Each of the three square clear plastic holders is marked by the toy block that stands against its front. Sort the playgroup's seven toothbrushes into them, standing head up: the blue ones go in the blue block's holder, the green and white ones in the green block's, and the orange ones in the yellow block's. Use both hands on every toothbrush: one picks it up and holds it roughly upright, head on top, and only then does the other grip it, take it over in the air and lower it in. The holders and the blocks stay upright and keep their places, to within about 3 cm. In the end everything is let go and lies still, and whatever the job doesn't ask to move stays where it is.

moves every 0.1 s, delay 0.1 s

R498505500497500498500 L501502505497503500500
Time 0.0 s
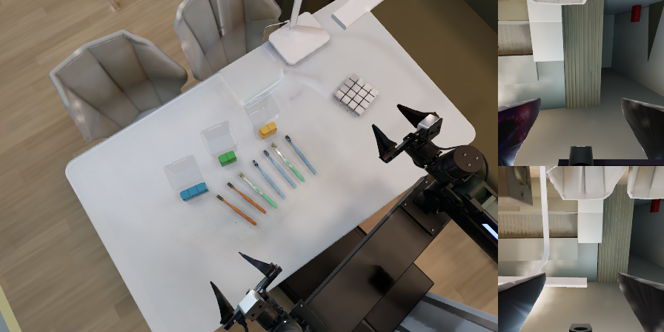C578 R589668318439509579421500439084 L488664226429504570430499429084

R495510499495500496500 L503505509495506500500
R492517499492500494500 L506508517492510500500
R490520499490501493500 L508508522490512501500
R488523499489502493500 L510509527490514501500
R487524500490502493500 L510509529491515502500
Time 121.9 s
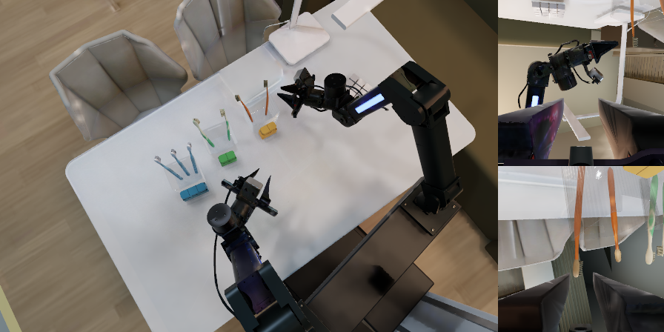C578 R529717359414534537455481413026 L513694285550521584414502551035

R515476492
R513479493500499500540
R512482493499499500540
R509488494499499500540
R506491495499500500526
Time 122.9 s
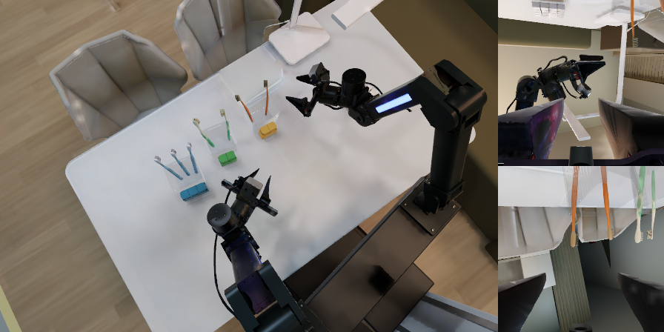C578 R536705356413533537455481412084 L513694285550521584414502551035

hold
hold
hold
hold
hold
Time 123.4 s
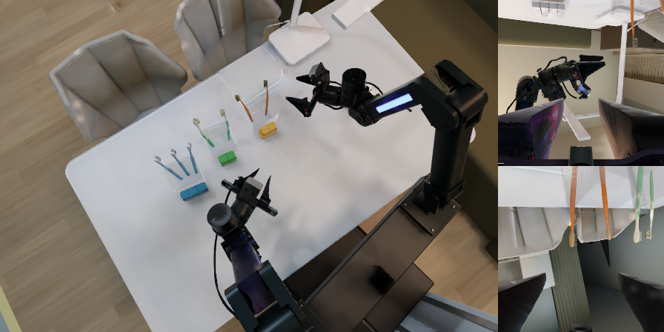C578 R536705356413533536456481412084 L513694285550521584414502551035

hold
hold
hold
hold
hold
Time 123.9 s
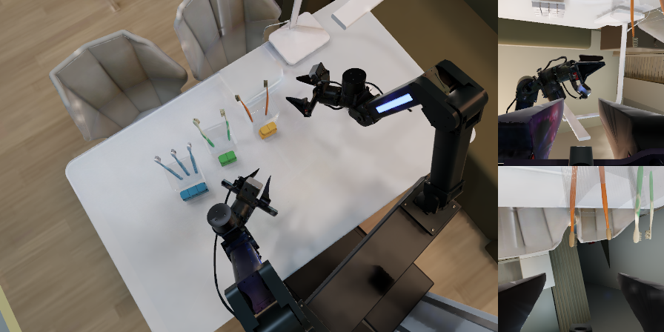C578 R536705356413533536456481412084 L513694285550521584414502551035

hold
hold
hold
hold
hold
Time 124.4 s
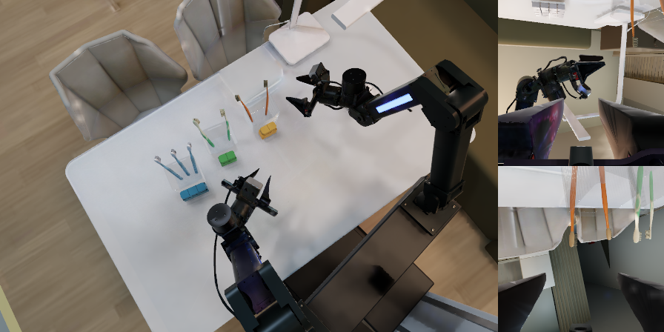C578 R536705356413533536456481412084 L513694285550521584414502551035

done
